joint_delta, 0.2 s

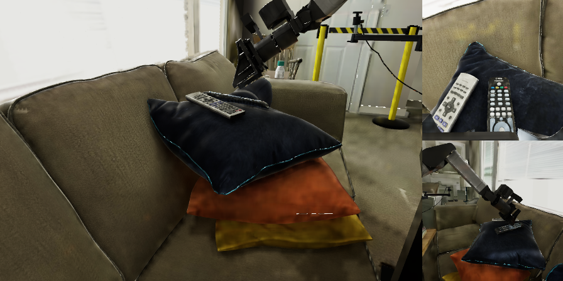R joints 0 147 101 8 -17 5, 615 58 -58, 76 30 -58, 18 -95 -25, 60. Camera 255 779 112, 49 -78 -40, -84 -54 1

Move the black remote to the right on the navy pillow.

R496502509497485492499
